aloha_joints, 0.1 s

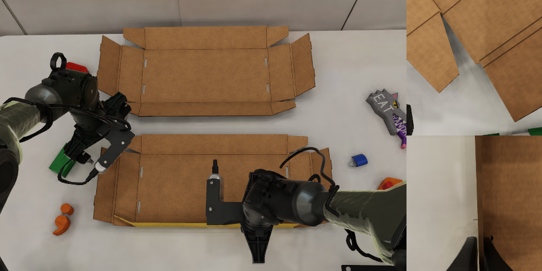R joints 56 101 -42 -5 33 -30, 157 -88 34, 1 2 -100, 100 -1 1, 3. L joints -15 115 -66 0 47 112, 334 218 44, 2 0 -100, -81 58 -1, 100. Camera -9 -11 857, 40 2 -92, 0 -100 -2
[-0.264, 2.000, -1.158, -0.006, 0.821, 1.954, 1.00, 0.969, 1.771, -0.734, -0.094, 0.569, -0.524, 0.03]

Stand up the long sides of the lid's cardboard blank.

[-0.264, 2.030, -1.138, -0.010, 0.780, 1.948, 1.00, 0.967, 1.803, -0.725, -0.098, 0.559, -0.521, 0.00]
